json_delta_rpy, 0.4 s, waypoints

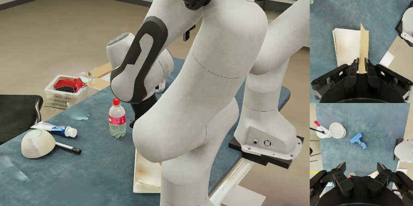R 333 -248 314, 1 -2 -100, -100 -1 -1, 85. L 195 59 119, -28 -17 -95, -80 -51 33, 17. Camera -326 865 797, 48 -72 -50, -83 -55 0

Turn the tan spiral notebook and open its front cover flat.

{"left": {"position": {"x": -7.7, "y": -0.1, "z": 8.2}, "rotation": {"roll": -0.5, "pitch": 0.5, "yaw": -0.4}, "grip": 0.00}}
